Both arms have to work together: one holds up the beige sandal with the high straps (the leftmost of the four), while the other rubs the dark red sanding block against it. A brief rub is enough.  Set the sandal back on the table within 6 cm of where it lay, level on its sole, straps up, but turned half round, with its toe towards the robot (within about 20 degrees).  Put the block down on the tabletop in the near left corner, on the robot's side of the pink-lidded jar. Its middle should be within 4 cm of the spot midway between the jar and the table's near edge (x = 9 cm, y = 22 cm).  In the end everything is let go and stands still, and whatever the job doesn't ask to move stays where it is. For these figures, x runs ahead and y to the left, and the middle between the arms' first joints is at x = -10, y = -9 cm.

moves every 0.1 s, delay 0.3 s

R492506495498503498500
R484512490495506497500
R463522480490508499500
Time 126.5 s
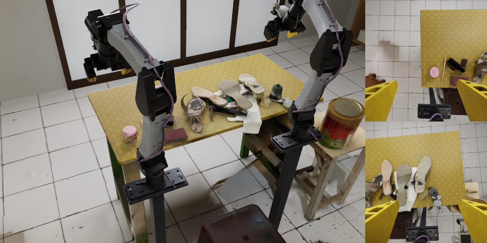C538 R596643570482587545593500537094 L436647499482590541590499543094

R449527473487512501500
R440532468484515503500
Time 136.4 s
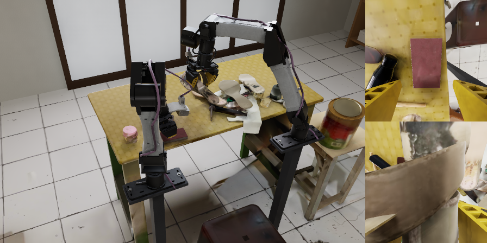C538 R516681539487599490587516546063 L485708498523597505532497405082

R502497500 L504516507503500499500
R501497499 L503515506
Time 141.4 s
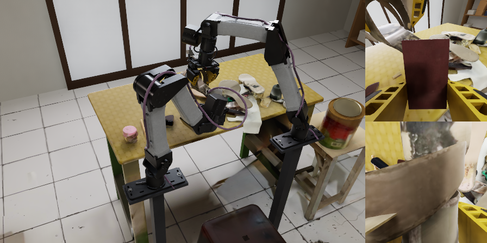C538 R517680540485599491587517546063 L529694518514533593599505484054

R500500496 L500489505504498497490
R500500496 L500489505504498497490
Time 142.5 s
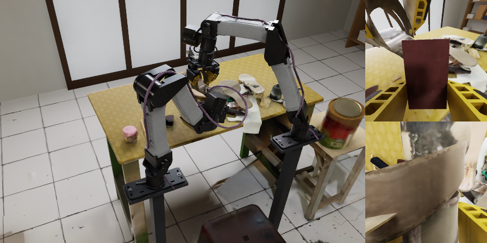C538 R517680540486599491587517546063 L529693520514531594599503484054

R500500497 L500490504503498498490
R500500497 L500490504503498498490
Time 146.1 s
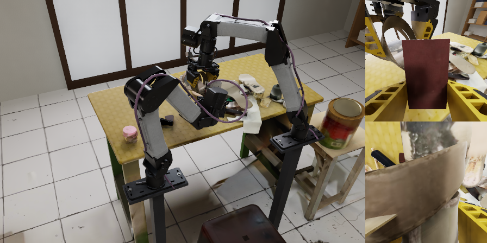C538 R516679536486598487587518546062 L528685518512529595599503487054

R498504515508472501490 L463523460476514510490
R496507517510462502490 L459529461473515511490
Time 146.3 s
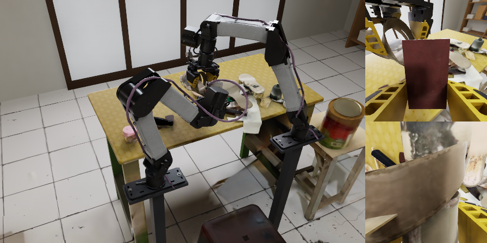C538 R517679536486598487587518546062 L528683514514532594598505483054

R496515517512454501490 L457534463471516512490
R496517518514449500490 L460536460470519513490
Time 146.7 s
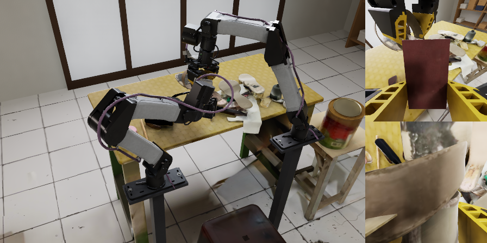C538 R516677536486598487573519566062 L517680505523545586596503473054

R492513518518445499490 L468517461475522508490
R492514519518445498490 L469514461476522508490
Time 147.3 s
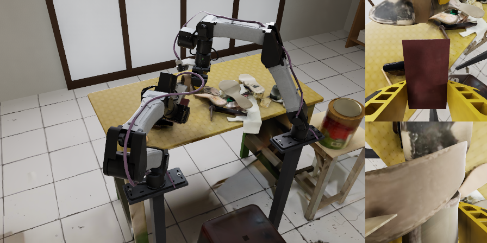C538 R515680536491599494507507599062 L492686496523573564592505461054

R488514520516444494490 L471509468480525509490
R489516519515445493490 L471507470481526508490
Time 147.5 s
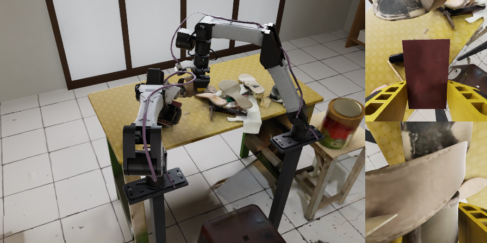C538 R514680536493600497481501598062 L484687493521581555590506457054

R489520519514445491490 L471508471484525507490
R489522519513445490490 L471509472486523505490
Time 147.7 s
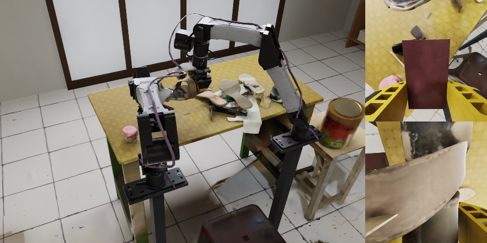C538 R513681536494600501457496590062 L476689490519588544587506451054

R487524519511444489490 L473513471488520504490
R488525518510444489490 L475515472490517503490
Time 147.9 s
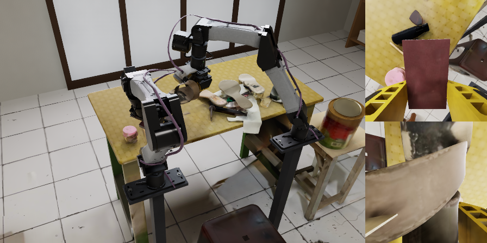C538 R512682536495600504435493576062 L469690488518592534583505444054

R489525517509445489490 L481515473492514501490
R491526516508446488490 L486514475494512499490
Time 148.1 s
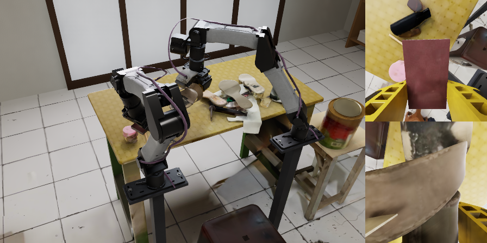C538 R511684537497600507417494556062 L462692485516595527578504438054

R490531516505457489490 L493513478495510498490
R490538517504467489490 L499512480496508496490
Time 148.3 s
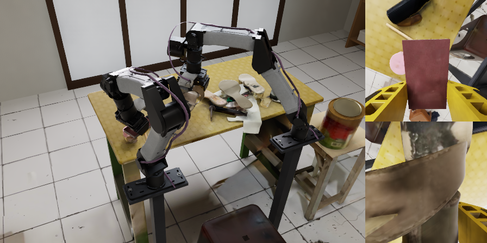C538 R509686537499600509406496533062 L456695482515596523575504434054

R493532516504479491490 L506509485497506496490
R497523515504487494490 L511508488497505495490
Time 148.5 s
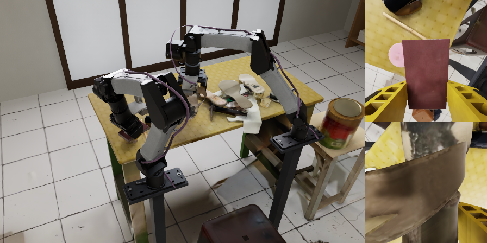C538 R508689537501600510400500509062 L452696479514597521573504432054

R498513515505492496490 L514506491497504495490
R498508514505495498490 L514505491496503495490
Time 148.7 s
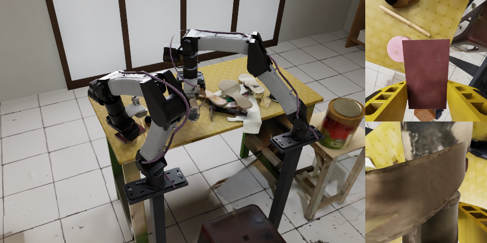C538 R507693538503599510400504494062 L449697478513597520571505430054

R499508514505496498490 L514505491496502494490
R499508514505497498490 L514505491496501494490
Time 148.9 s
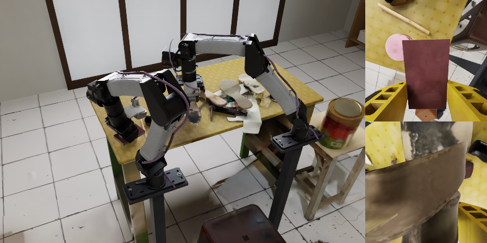C538 R507695538505599509401506489062 L449698477513597520570505429054

R499509514505498497490 L514505491496501494490
R500508514505498497490 L514505491496501494490
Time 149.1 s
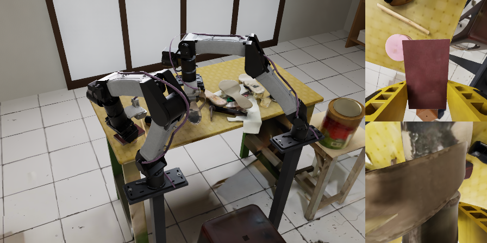C538 R507695538505599509401506487062 L449698477513597520569505428054

R500508514505498497490 L514504491496501494490
R501510513504498497490 L514504491496501494490
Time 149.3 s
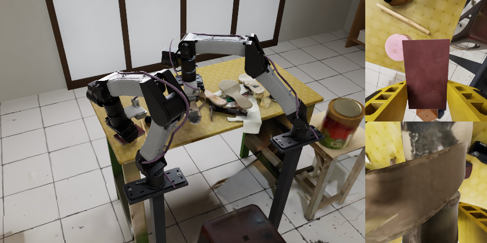C538 R506695538504599509401506487062 L449698477513597520569505428054

R501510513504498497490 L514504491496501494490
R501510513504498497490 L514504491496501494490
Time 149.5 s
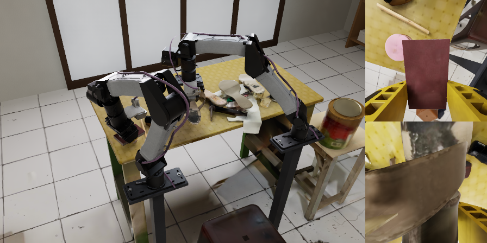C538 R506695538504599510401505487062 L449698477513597520569505428054

R501510513504498496490 L514504491496501494490
R501510513504498496490 L514504491497501494490
R501510512504499497490 L512503493497501495490
R502509511503499497490 L508501496499501497490
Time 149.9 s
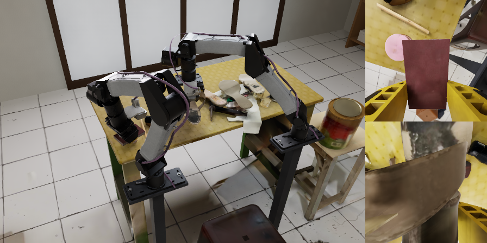C538 R506695538504599510401505486062 L449698477514597519569505428054

R502509511503499497490 L506500498
R502509511503499497490 L505500499
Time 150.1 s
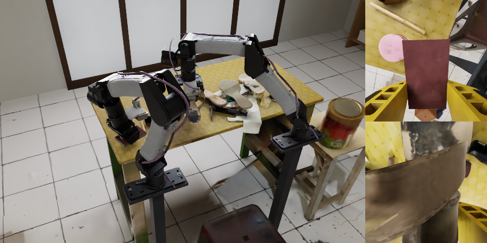C538 R506695538504599510401505486062 L450699475516597517569502428054

R502509510503499497490 L505500499
R502509510503499497490 L504499499
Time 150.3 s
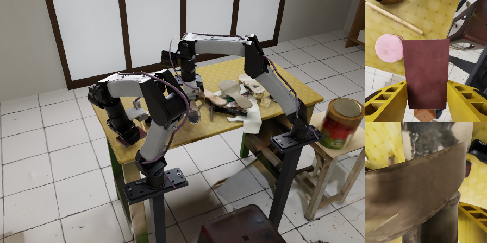C538 R506695538504599510401505486062 L451699475517597517569501427054

R502509510503499497490 L504499499
R502509510503500497490 L504499499
R502509510503500497490 L505499499
R502509509502500497490 L504499499
R502509508502499497490 L504499499
R501509507502499497490 L504499499
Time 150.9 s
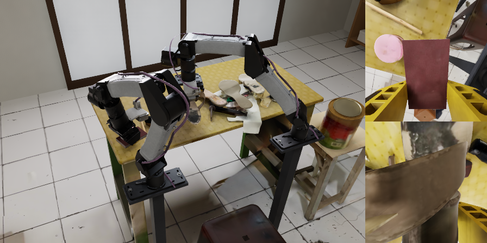C538 R506695539504599511401505485062 L451699475517597517569501427054

R501509506502499497490 L505499499
R501508507502500497490 L505500499
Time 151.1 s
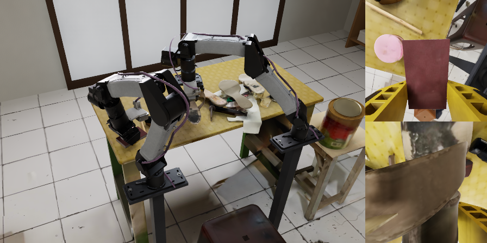C538 R506695539504599511401506485062 L451699475517597517569501427054

R501508507 L504499500
R501507507 L504499500
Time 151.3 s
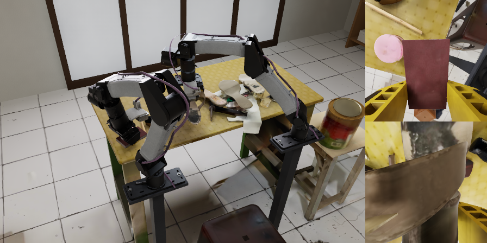C538 R506695539504599512401506485062 L451699475517597517569501427054

R501506507 L503499500
R501506507 L503499500
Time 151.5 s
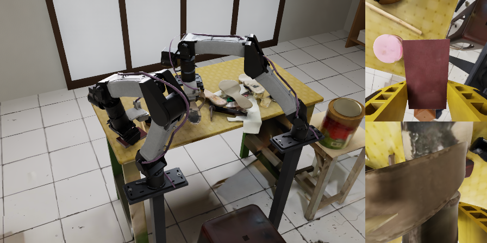C538 R506696539505599512401506485062 L451699475517597516569500427054

R501505506 L503499500
R499512507 L498509506502500501490
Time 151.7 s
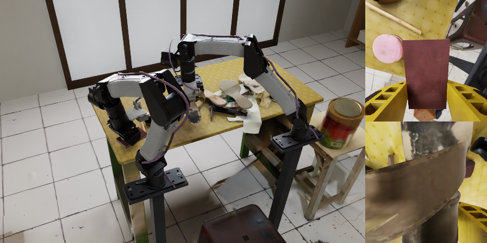C538 R506696539505599512401507485062 L451699475517597516569500427054

R497519508 L492519511504500503490
R498526509501500497490 L491528512503499502490
R499531508501500496490 L491531512503499502490
R502531507501500495490 L492528511503499501490
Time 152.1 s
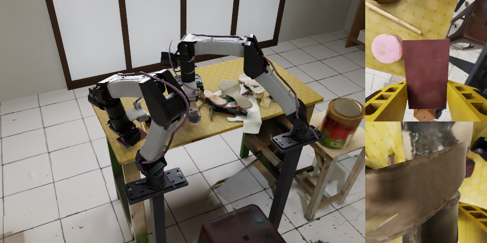C538 R506696539505599512401507485062 L451701475517597516569500427054

R503529506501500495490 L493525510503499502490
R504524506501500496490 L494520510503499501490
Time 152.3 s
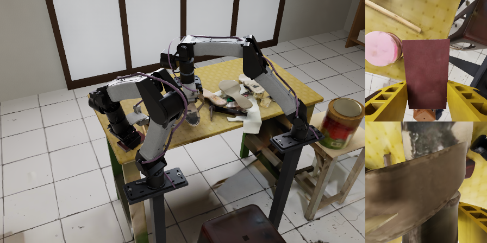C538 R505699540505599512401507485062 L451706475518597516569499427054

R504522506501500497490 L495516509
R504519506501499497490 L497512508502499501490
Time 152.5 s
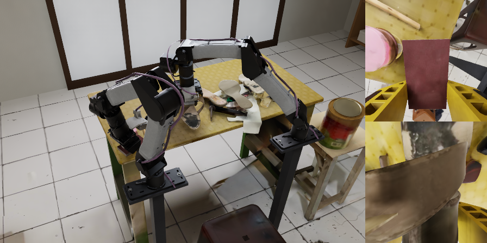C538 R505702539507599511402508485062 L451710475518597515569498427054

R504516506501499497490 L498510506502499500490
R502511506 L499506505
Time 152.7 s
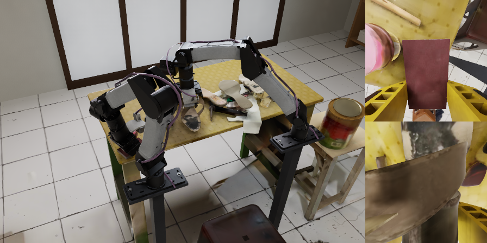C538 R506705539508599511402509485062 L450714476518597515569498427054

R503510506 L499504504
R504509506502500497527 L500501504501499500519
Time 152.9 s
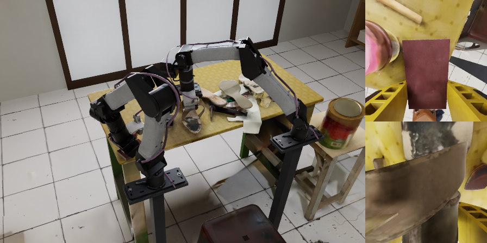C538 R506707539508599511402510485062 L450716476518597515568499427054

R504509506501500497527 L500501504501499500519
R504509505501500497524 L500501503501499499518
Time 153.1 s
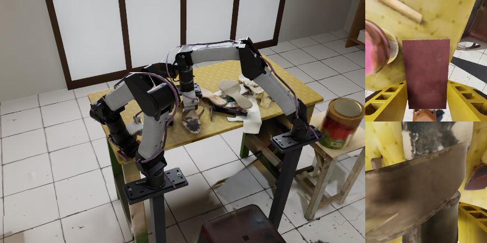C538 R506707539508599511402510484062 L450717476518597515568499427054

R504509505501500497500 L500501503
R504509505501500497500 L501501503
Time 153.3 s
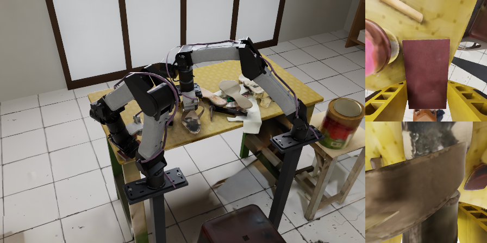C538 R506707539508599511402510484075 L450717476518597515568499427063

R504509506501500497500 L500500504
R504509505501500497500 L500500504
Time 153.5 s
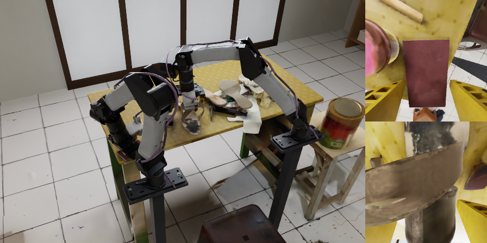C538 R506707539508599511402510484087 L450717476518597515568499427072

R504500506501500497500 L500493504505499504500
R505490506501500497500 L499486504509499509500
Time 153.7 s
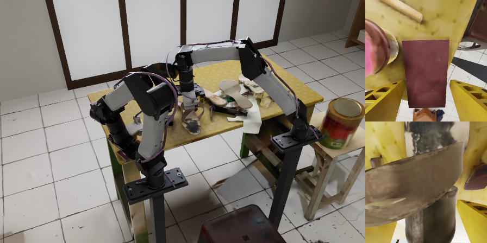C538 R506707539508599511402510484087 L450717476518597515568498427072

R504473508503500501500 L506478498513499513500
R504460508504501504500 L512473493514499514500
R515450505504505506500 L510460495510499509500
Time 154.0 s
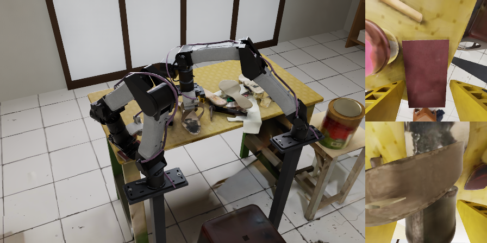C538 R506707540508599511402510484087 L450716476517597516568500427072

R523436502505510509500 L506449498505499503500
R532433499504514511500 L499442504503499501523
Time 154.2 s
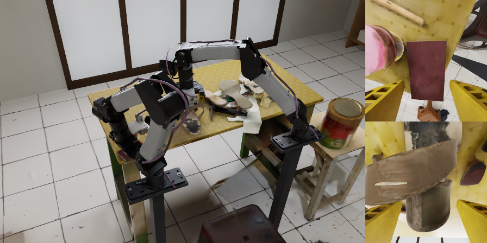C538 R505704540507599512402509484087 L450712476508597524568513427072

R537441496503517509500 L495440508503499501523
R533460497502516506500 L498454506503499501512
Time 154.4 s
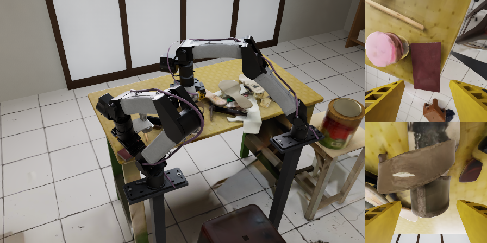C538 R506699540505599513401506485087 L451706475501595530566522429072

R526475498501514504500 L500466504
R517488501501511502500 L502481502
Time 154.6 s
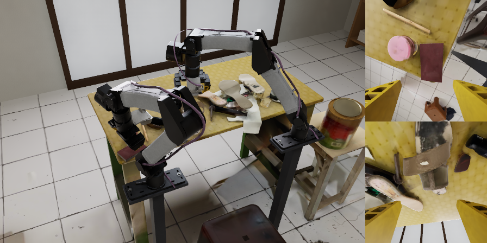C538 R510687539498599515400500491087 L450697476499595532566525429088

R511493503501507501500 L502489502
R506494504501505501500 L501493502
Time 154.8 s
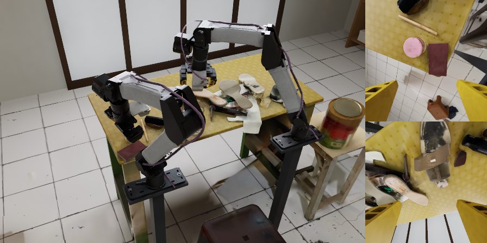C538 R514681538495599516400496497087 L448689477497594534565527429094

R505494504501504501500 L500494503
R505494504501504501500 L499493505503499501500
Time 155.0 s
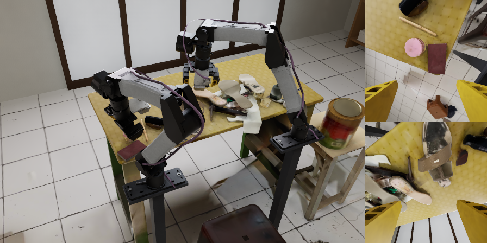C538 R516680537496599516400495501087 L449687477498595533566526429094

R505494505501503501500 L498493505503499501500
R505494505501503501500 L498493505503499501500
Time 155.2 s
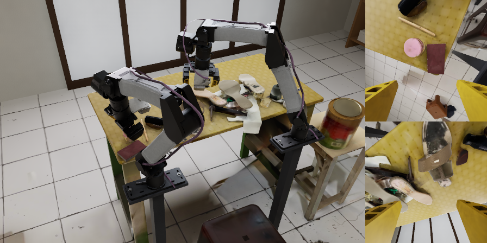C538 R517680537496599516400495502087 L449687477499595532566524429094

R505494505501503501500 L498493505503499502500
R505494504 L498493505503499501500
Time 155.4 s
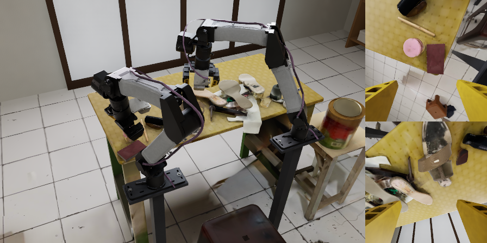C538 R517680537496599516400495503087 L449687476499595532566524429094

R505494504 L498493505503499501500
R505494504 L498493505503499501500
R505494504 L498493505503499501500
R505494504 L498493505503499501500
R505494504 L498493505503499501500
R503495502 L499495504503499501500
R502497501 L500497503
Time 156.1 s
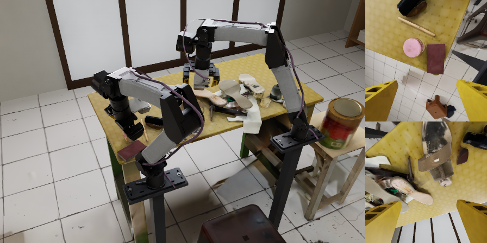C538 R517680538496599516400495504087 L449687477499595532566524429094

L501498502
hold
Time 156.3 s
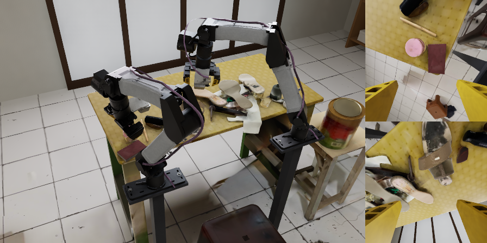C538 R517679538495599516400494505087 L449686477499594533566525430094

hold
hold
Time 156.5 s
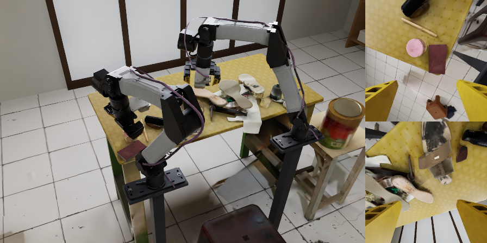C538 R517678538495598516400494505087 L449686477498594533567526430094

hold
hold
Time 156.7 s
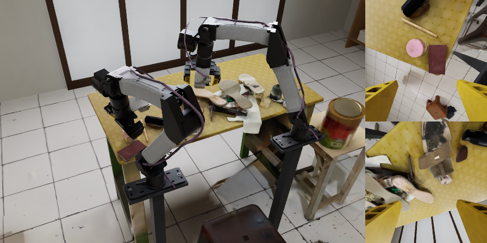C538 R518678538495598517400494505087 L449686477498594533567526430094

hold
hold
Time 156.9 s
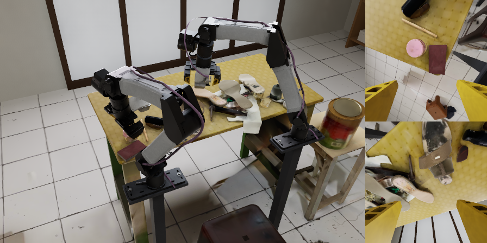C538 R518678538495598517400494505087 L449686477499594534567526430094

hold
hold
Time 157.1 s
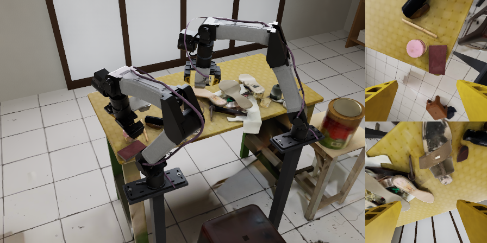C538 R518678538495598517400494505087 L449686477499594534567526430094

hold
hold
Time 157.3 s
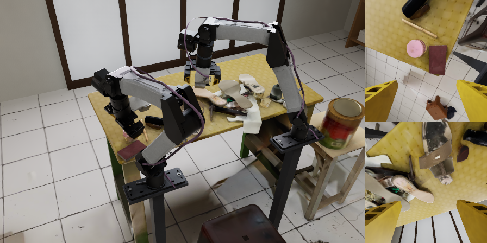C538 R518678538495598517400494505087 L449686477499594534567526430094

hold
hold
